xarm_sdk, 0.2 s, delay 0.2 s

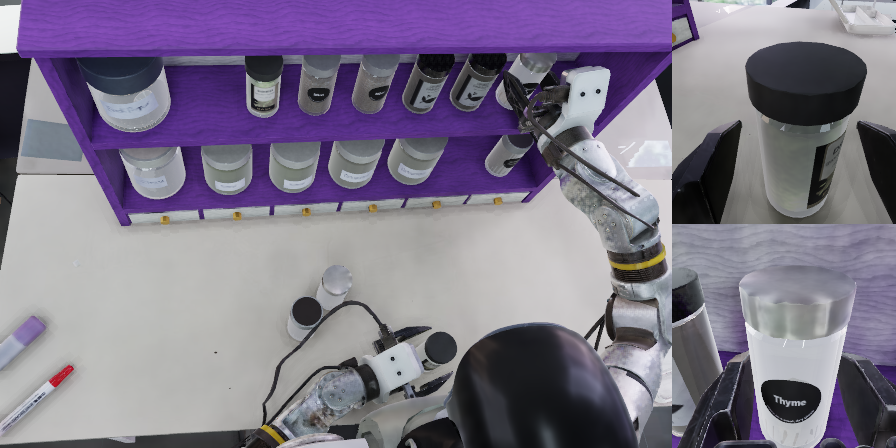R 447 -175 289, 97 17 -15, 17 -98 0, 42. L 143 -73 46, 29 -95 -15, -96 -29 0, 65. Camera 13 201 859, 38 -17 -91, -12 -98 13
right.set_servo_cartesian([446.7, -175.2, 289.1, 178.9, -81.3, 11.1])
right.set_gripper_position(439)
left.set_servo_cartesian([143.2, -72.8, 46.1, -179.6, -81.2, -73.5])
left.set_gripper_position(677)

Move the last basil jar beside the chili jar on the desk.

right.set_servo_cartesian([446.8, -175.4, 289.1, 179.0, -81.3, 10.9])
right.set_gripper_position(574)
left.set_servo_cartesian([143.9, -73.6, 45.6, -180.4, -81.6, -72.7])
left.set_gripper_position(254)
